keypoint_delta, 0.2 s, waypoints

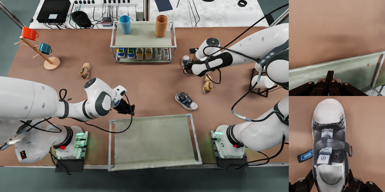R 362 893 563, -1 99 14, 99 0 12, 63. L -86 810 182, 48 86 -20, 88 -46 12, 0. Camera 932, -1 94 35, 100 1 0

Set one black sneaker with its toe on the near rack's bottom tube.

R499505501540500502460500494 L500500500504498500496502499
